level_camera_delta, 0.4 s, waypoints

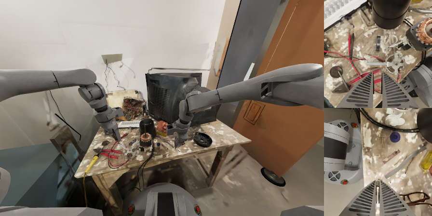R 105 539 465, -9 99 12, -18 -14 97, 5. L -287 462 451, 7 99 12, 85 0 -52, 19. Base. Camera 589, 0 45 89, 100 -1 0

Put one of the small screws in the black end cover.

R642466547524478517496 L500500500500500500499 B500500500
